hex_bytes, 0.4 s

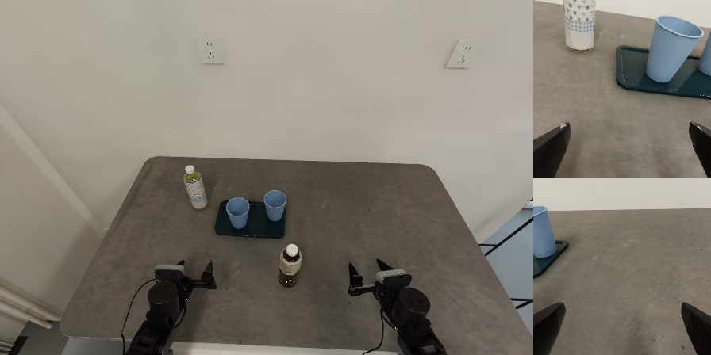R 294 717 322, -20 29 94, 98 11 17, 89. L -210 740 332, 16 36 92, 98 -18 -11, 89. Camera 840, 0 73 68, 100 0 0

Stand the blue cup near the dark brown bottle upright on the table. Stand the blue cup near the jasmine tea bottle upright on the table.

8426DFA2B8FB75E77E0008588D09F07887608B3000
